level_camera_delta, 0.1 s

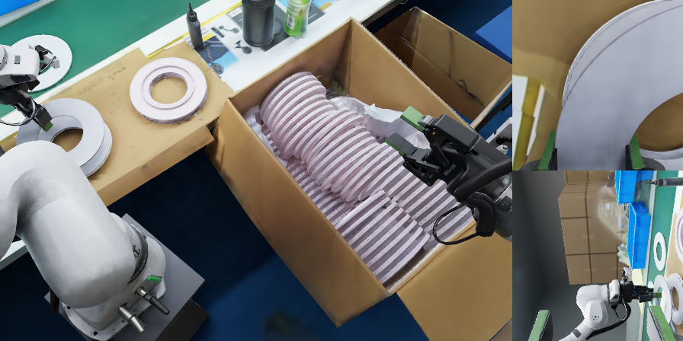R 230 545 330, -72 0 69, 0 100 0, 72. L -513 793 496, 0 100 0, 83 0 -55, 49. Camera 863, 0 91 42, 100 0 0

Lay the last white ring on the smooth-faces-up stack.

R500500500500500500501 L498500500500500500461
